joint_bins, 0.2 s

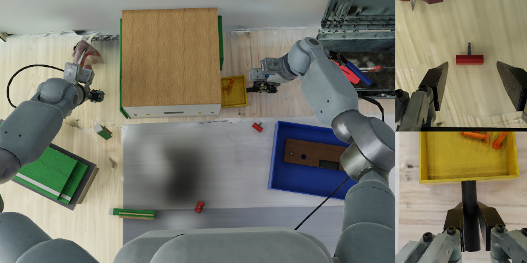R joints -20 69 -31 35 -12 4 -58, 511 -177 31, -2 34 -94, 100 5 0, 16. L joints 22 -42 49 -60 -74 33 -1, 509 364 50, 29 -8 -95, -25 -97 0, 54. Camera 133 31 1330, 18 -1 -98, -3 -100 0

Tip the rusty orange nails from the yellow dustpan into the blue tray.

128 128 128 129 128 128 128 0 128 128 128 128 128 128 128 138
